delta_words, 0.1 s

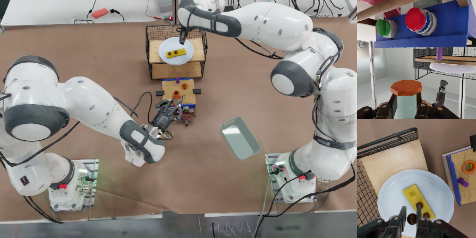R 13 798 773, -16 99 2, -23 -2 -97, 17. L -13 873 484, 54 0 84, -84 1 54, 27. Camera 1055, -1 91 40, 100 1 0

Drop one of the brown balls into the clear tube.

R left 3 up 15 away 1 tipaway 1 cw 1 tipleft 1 close 17 L right 0 close 27
